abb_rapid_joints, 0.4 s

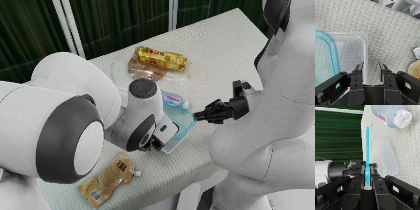R joints -44 18 -9 -156 59 97 -131, 267 -278 103, 36 91 -21, -8 -19 -98, 8. L joints -24 13 -25 -149 12 164 57, 278 -108 50, 1 -7 -100, -32 94 -7, 27. Camera -141 101 981, 49 -26 -83, -48 -88 0
T_ROB_R: MoveAbsJ [-44.3,17.6,-8.7,-156.5,58.5,96.8,-130.7], vmax, fine, tool0;
T_ROB_R: g_MoveTo 7.9;
T_ROB_L: MoveAbsJ [-24.2,13.2,-24.8,-148.8,11.9,163.7,56.6], vmax, fine, tool0;
T_ROB_L: g_MoveTo 27.1;

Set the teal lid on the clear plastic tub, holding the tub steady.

T_ROB_R: MoveAbsJ [-44.3,17.7,-8.7,-156.3,58.5,96.8,-130.7], vmax, fine, tool0;
T_ROB_R: g_MoveTo 0.4;
T_ROB_L: MoveAbsJ [-23.2,12.1,-26.0,-148.5,11.0,163.5,57.7], vmax, fine, tool0;
T_ROB_L: g_MoveTo 27.2;
